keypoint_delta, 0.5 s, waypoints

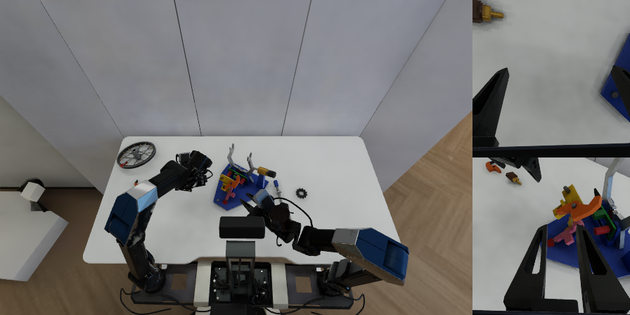R 26 758 356, -65 26 72, 74 0 67, 27. L -183 834 462, -11 89 45, 98 2 20, 95. Camera 951, -1 82 57, 100 1 0

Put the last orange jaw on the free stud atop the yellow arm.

R500500500497500497503500503 L419529534419496535474501414
